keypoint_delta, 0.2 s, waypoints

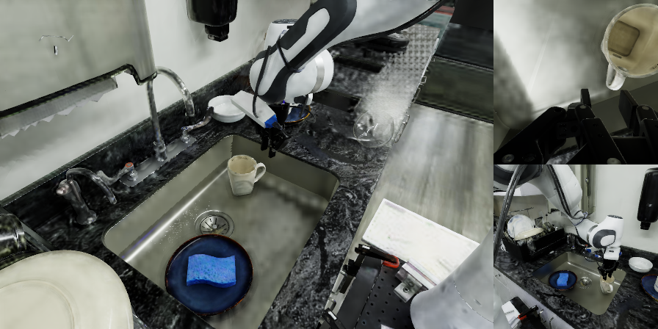R 88 511 665, -2 100 0, -57 -1 82, 34. Camera 693, 3 65 76, 100 -5 0

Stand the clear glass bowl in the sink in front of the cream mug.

R537470511511497483507504491
